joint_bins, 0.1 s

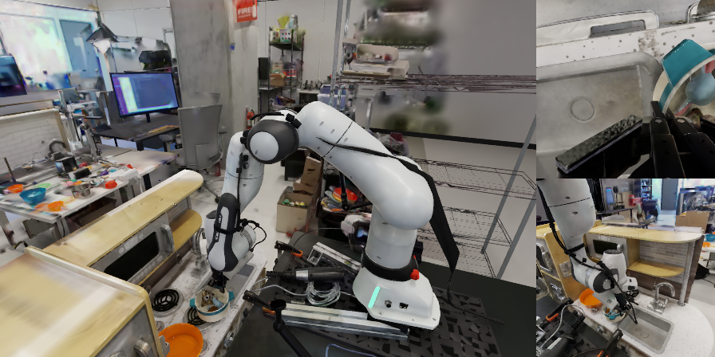R joints 6 56 -2 -116 7 173 1, 530 30 67, 0 0 -100, 8 100 0, 4. Camera 40 661 894, 39 -82 -42, -90 -43 0

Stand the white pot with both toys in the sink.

125 125 127 128 127 125 124 1
